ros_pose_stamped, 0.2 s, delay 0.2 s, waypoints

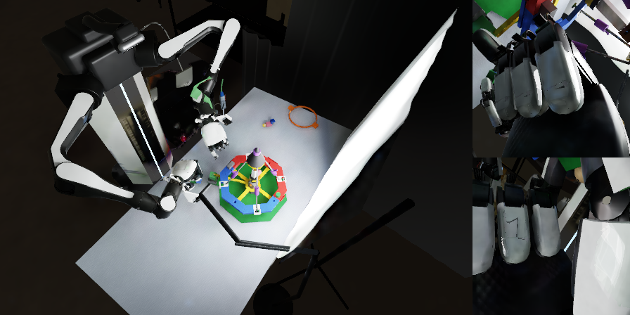R 332 -49 87, -37 7 -93, 48 -84 -25, 21, tips 39 91 66, 40 45 72, 23 74 8, 39 72 -5, 53 72 -17. L 302 111 96, -7 -42 -91, 92 -38 10, 32, tips 30 -102 72, 31 -44 74, 20 -74 9, 32 -73 -5, 47 -73 -20. Camera 792 -290 1024, -36 40 -84, 74 67 0
right_pose: {position: {x: 0.3318, y: -0.0494, z: 0.0866}, orientation: {x: -0.944, y: -0.270, z: 0.170, w: 0.085}}
right_gripper: {position: 0.0207}
right_thumb: {thumb_x: 0.0392, thumb_y: 0.0908, thumb_z: 0.0664}
right_index: {index_x: 0.0398, index_y: 0.0450, index_z: 0.0716}
right_middle: {middle_x: 0.0233, middle_y: 0.0737, middle_z: 0.0082}
right_ring: {ring_x: 0.0387, ring_y: 0.0719, ring_z: -0.0049}
right_little: {little_x: 0.0526, little_y: 0.0723, little_z: -0.0168}
left_pose: {position: {x: 0.3016, y: 0.1110, z: 0.0959}, orientation: {x: 0.816, y: 0.535, z: -0.149, w: 0.159}}
left_gripper: {position: 0.0318}
left_thumb: {thumb_x: 0.0300, thumb_y: -0.1017, thumb_z: 0.0719}
left_index: {index_x: 0.0308, index_y: -0.0439, index_z: 0.0744}
left_middle: {middle_x: 0.0195, middle_y: -0.0738, middle_z: 0.0089}
left_ring: {ring_x: 0.0322, ring_y: -0.0729, ring_z: -0.0046}
left_little: {little_x: 0.0473, little_y: -0.0727, little_z: -0.0199}

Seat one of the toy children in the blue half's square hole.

right_pose: {position: {x: 0.3611, y: -0.0418, z: 0.1106}, orientation: {x: -0.945, y: -0.153, z: 0.238, w: 0.164}}
right_gripper: {position: 0.0000}
left_pose: {position: {x: 0.3018, y: 0.1110, z: 0.0962}, orientation: {x: 0.814, y: 0.538, z: -0.152, w: 0.157}}
left_gripper: {position: 0.0382}
left_thumb: {thumb_x: 0.0301, thumb_y: -0.1009, thumb_z: 0.0717}
left_index: {index_x: 0.0308, index_y: -0.0452, index_z: 0.0740}
left_ring: {ring_x: 0.0321, ring_y: -0.0729, ring_z: -0.0047}
